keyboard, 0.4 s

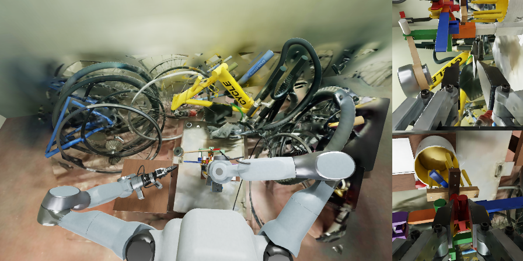R 47 959 273, -15 93 33, -99 -16 1, 16. L -132 1014 285, 92 -2 40, 0 100 3, 19. Camera 1187, -1 89 46, 100 1 0

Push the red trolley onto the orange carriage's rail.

R> d11 L> x1
